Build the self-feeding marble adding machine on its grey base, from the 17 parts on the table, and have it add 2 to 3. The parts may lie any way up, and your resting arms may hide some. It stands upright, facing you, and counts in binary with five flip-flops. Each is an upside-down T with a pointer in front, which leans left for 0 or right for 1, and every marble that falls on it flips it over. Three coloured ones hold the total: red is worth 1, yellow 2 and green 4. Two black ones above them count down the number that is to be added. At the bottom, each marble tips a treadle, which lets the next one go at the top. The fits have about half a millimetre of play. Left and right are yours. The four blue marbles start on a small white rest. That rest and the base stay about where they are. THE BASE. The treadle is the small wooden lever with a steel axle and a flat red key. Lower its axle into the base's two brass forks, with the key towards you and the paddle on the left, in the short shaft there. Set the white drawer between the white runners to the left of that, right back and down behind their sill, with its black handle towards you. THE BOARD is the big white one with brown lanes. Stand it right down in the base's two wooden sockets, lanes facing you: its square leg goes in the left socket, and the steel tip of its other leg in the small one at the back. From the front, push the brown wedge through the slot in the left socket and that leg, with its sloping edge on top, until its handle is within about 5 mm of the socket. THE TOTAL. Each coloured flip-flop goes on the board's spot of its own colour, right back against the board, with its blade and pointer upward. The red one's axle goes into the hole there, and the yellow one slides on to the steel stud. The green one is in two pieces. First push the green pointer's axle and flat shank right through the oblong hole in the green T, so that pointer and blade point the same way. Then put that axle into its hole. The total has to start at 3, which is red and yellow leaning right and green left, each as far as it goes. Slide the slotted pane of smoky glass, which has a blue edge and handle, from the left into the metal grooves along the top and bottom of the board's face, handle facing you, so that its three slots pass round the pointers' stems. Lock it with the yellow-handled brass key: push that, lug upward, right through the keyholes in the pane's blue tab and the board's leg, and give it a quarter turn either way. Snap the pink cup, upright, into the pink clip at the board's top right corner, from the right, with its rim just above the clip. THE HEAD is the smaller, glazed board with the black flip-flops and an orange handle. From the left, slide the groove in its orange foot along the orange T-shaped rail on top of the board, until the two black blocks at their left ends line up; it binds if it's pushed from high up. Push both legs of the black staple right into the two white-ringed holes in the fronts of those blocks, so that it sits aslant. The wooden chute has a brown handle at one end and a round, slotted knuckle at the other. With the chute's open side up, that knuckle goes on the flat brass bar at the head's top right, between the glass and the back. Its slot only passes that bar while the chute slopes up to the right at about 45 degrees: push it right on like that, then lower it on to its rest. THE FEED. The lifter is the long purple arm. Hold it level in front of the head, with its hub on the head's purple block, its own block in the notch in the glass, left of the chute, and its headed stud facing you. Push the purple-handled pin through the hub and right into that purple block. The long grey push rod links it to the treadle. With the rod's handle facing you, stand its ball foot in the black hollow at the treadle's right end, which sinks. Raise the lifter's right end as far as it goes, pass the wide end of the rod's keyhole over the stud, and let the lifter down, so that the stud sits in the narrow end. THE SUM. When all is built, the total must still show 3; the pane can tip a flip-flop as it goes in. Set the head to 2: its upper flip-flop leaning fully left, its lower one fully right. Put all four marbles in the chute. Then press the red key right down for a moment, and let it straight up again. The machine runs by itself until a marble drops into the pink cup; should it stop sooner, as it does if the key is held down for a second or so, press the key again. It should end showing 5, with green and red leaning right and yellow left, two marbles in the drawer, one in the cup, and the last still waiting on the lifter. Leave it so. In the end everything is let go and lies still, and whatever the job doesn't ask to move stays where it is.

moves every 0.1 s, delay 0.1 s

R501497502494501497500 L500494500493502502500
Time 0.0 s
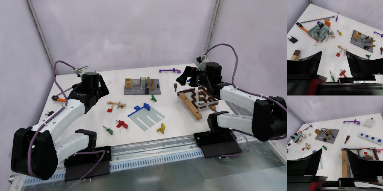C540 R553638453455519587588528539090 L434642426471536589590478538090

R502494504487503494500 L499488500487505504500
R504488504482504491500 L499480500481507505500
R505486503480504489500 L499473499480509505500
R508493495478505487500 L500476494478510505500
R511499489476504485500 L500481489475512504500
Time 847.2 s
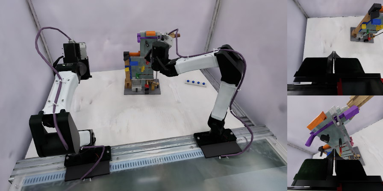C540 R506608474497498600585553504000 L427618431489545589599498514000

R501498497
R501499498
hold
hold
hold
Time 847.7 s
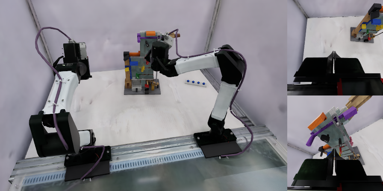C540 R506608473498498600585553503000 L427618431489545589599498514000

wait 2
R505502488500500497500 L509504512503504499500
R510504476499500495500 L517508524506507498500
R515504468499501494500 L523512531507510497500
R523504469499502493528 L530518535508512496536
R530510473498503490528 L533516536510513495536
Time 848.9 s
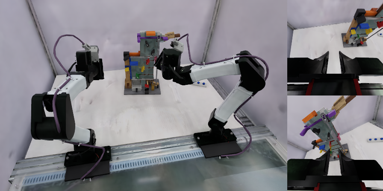C540 R521612461500501600591542500028 L440627449507530595600494494036

R516537522490498481500 L547507519516517495500
R508531516491496485500 L541505512514516495500
R508533517490496485500 L543504506515516495500
R509538519489497484500 L544503502517517495500
R507536517490497486500 L539502498515515495500
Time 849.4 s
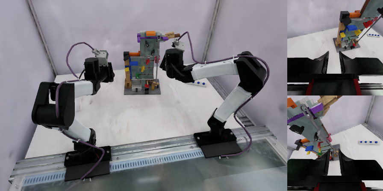C540 R529620469502508600596526496028 L455632456526514595596492475036

R513539518489498486500 L537502494513515495500
R518539520488497486500 L533498490513514495500
R526541524486498485500 L537497487514515495500
R519535519488498487500 L530501487510512496500
R518537516487497488500 L528502484509512497500
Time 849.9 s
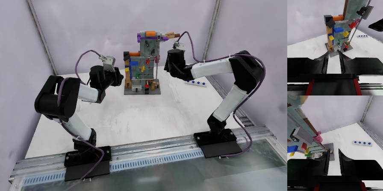C540 R538630477506518598599513492028 L467635454541500591591493459036

R520536516486496489500 L526500481510512496500
R526538519485497489500 L529502477511513496500
R533541519484498490500 L526502478510512497500
R532541517483497491500 L520497481510510497500
R530538515483496492500 L515490484510507497500
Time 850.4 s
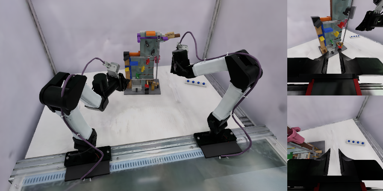C540 R549640483508530595600503491028 L474636449551489585586495449036

R531536514483496494500 L510493487507505498500
R532534514483496495500 L508499489503504499500
R529529513485496497500 L505504492501503500500
R529527512486497499500 L505507493499503501500
R528527510485496500500 L505510493498503501500
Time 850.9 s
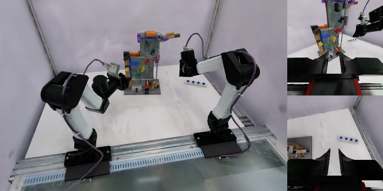C540 R562651486511545589599495490028 L476631448552480583584498447036

R530530509485497501500 L505511493497503501500
R521523508488497501500 L504510494497503501500
R520524511487497502500 L503506496
R520524517486497504500 L502503498
R525526522485497505500 L501503499
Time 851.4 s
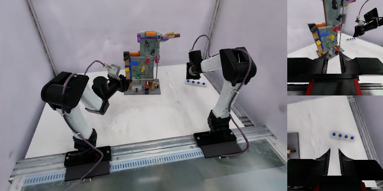C540 R574660489511559580599495491028 L477633446555482582583498444036

R519525529487499506500 L500502500
R506523530489499506500 L500502500
R495517531492498506500
R492513529494498506500
R495510520495500505500
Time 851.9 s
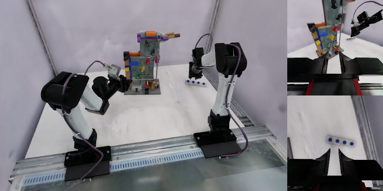C540 R579667500508569572600498490028 L477634446555483582583497444036

R496507516497500503500
R495506514498500502500
R496505514
R495505515
R494505514
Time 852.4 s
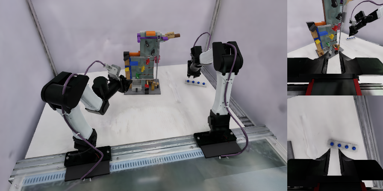C540 R578667504508569572600499491028 L477634446555484582583497444036

R493505513
R493505513499500501500
R495506511
R497506509
R499506507
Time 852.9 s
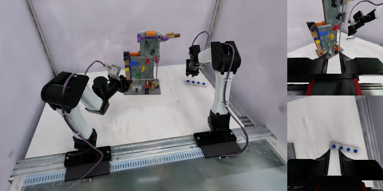C540 R576667507507569572600499492028 L477634446555484582583497444036

R499505507
R499505506
R499505506
R500505505
R500504502
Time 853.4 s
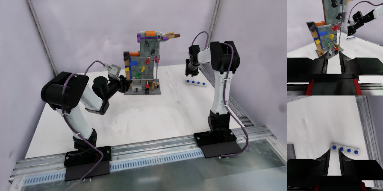C540 R576668508507569572600499492028 L477634446555484582583497444036

hold
hold
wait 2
R500505501
R499511501
R499511501
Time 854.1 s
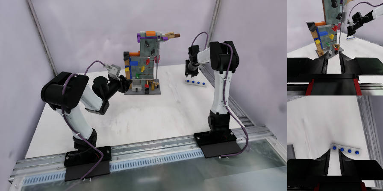C540 R576669509507570571600499491028 L477634446555483582583497444036

R499514502
R499513502
R499513502
R500512501
R500514499
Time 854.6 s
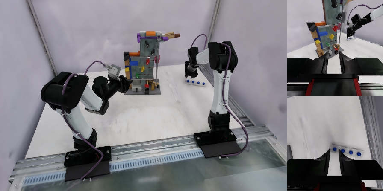C540 R576672510507571571600500491028 L477634446555483582583497444036

R500515499
R500514498
R500514498
R501512498
R501510498
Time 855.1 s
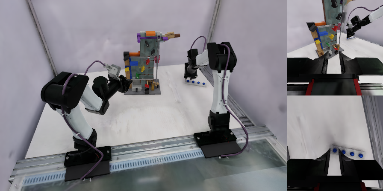C540 R576675510507570571600500491028 L477634446555483582583497444036

R500509497
R500508497
R501508497
R501507497
R501507497
